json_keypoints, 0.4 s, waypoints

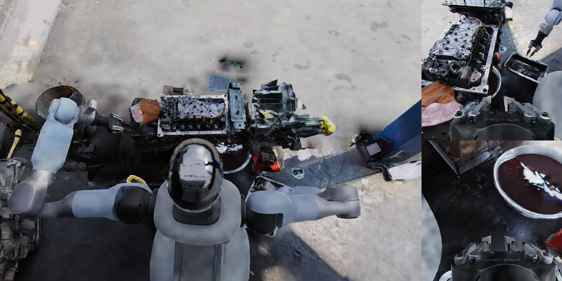R 274 -281 317, 33 44 -84, 84 -54 5, 24. L 385 351 773, 16 -69 -71, -97 -23 0, 23. Camera -182 -42 1813, 46 2 -89, 7 -100 1
{"right": {"points": [234.2, -332.8, 416.9, 256.0, -268.7, 315.5, 292.6, -292.4, 317.8]}, "left": {"points": [365.8, 433.7, 858.0, 364.3, 345.9, 773.4, 406.5, 355.9, 773.4]}}

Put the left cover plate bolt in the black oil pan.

{"right": {"points": [272.0, -265.1, 518.2, 298.9, -179.0, 436.1, 336.5, -200.8, 437.0]}, "left": {"points": [365.7, 433.6, 858.1, 363.9, 345.8, 773.3, 406.9, 356.0, 773.4]}}
